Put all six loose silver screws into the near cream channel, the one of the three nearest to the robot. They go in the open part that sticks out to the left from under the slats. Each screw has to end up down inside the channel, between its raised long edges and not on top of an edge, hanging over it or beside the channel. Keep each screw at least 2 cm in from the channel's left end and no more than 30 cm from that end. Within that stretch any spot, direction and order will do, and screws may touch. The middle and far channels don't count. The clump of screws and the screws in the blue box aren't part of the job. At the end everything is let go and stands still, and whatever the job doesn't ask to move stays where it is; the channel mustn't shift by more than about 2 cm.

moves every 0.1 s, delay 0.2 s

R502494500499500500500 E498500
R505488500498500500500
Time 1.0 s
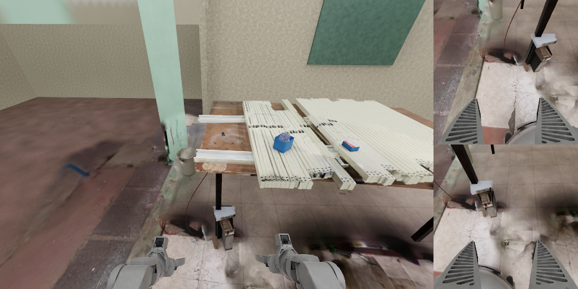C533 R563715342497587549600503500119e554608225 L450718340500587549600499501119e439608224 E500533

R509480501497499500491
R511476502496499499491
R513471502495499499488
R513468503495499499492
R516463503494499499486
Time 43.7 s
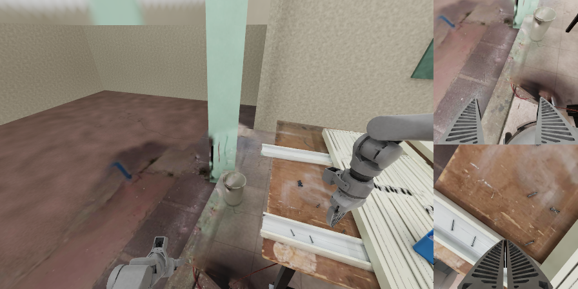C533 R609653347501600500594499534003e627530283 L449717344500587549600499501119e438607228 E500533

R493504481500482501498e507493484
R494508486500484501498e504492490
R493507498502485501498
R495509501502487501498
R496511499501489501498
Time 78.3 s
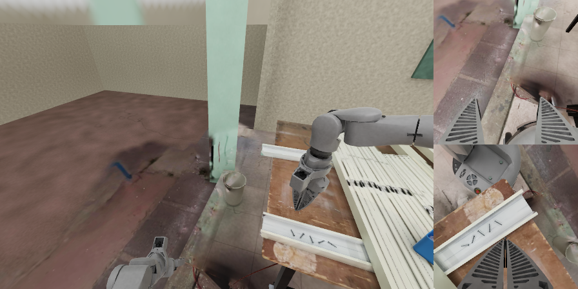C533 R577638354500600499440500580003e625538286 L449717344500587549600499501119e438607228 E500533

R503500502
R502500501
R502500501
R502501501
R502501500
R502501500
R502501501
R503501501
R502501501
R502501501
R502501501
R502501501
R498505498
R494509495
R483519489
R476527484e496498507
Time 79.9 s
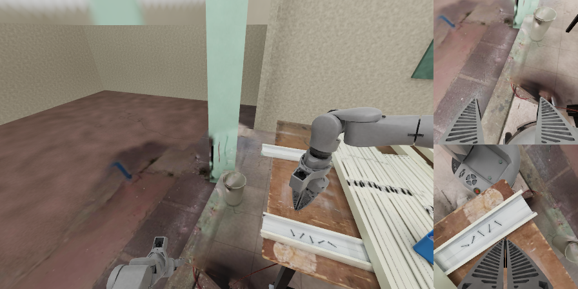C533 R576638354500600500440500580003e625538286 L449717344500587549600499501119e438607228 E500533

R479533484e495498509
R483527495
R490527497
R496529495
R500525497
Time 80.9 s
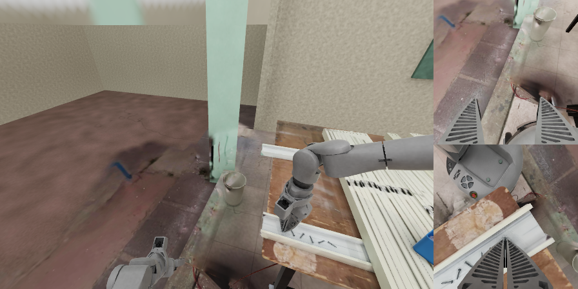C533 R567660347500600500440500580003e621541291 L449717344500587549600499501119e438607228 E500533

R500501499500500500510
hold
hold
hold
hold
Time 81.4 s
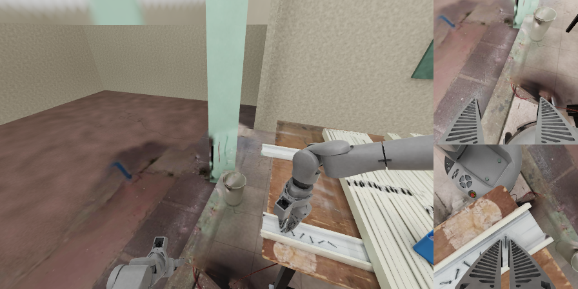C533 R567661348500600500440500580014e621541291 L449717344500587549600499501119e438607228 E500533

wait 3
R500494499
R500488499
R501472497500500500508
R503459496501500500508
R507456489501501500531
R511458481501501501528e517478474
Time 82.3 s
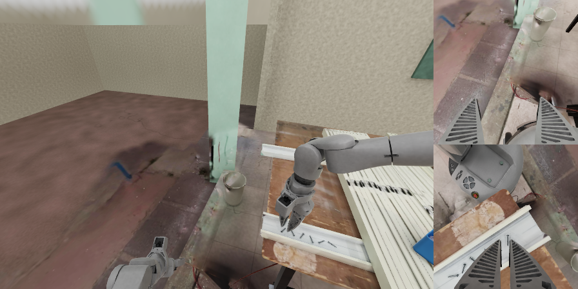C533 R567654346501600499439501579018e623538289 L449717344500587549600499501119e438607228 E500533

R513466479501501501536e516480472
R509466487503501501524
R506477491502500500520
R505486494501500500510
R504494498501501500505e502492495
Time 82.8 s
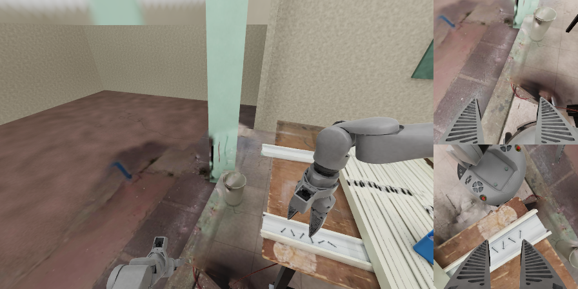C533 R572637336500600500439500580070e630530278 L449717344500587549600499501119e438607228 E500533

R502498501e500492499
R498495508
R499498504
R499499503
R499499503
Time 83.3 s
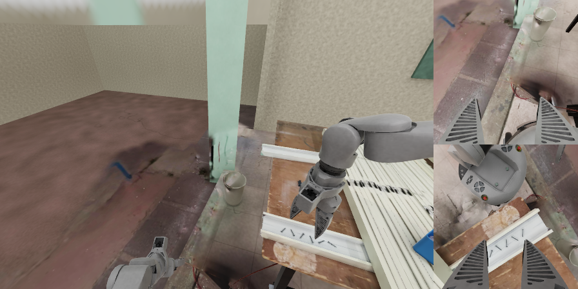C533 R574635334501600500440500580076e631528275 L449717344500587549600499501119e438607228 E500533

R499499502
R499499502
R499499502
R499499502
R499499502
R499499502
R499500502
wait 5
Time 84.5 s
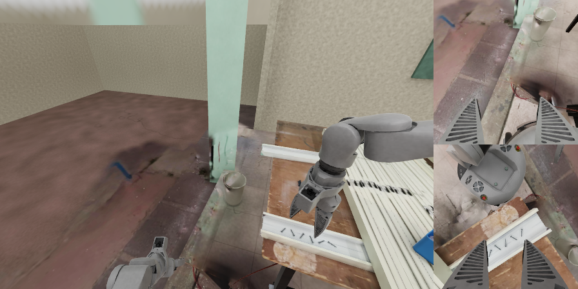C533 R573634335500600501440500580076e631528275 L449717344500587549600499501119e438607228 E500533

hold
hold
hold
hold
hold
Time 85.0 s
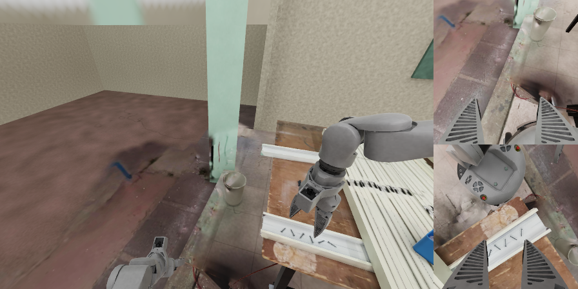C533 R573634335500600501440500580076e631528275 L449717344500587549600499501119e438607228 E500533

hold
hold
hold
hold
hold
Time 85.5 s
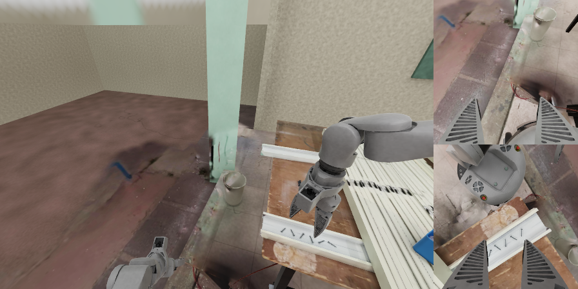C533 R573634335500600501440500580076e631528275 L449717344500587549600499501119e438607228 E500533

done
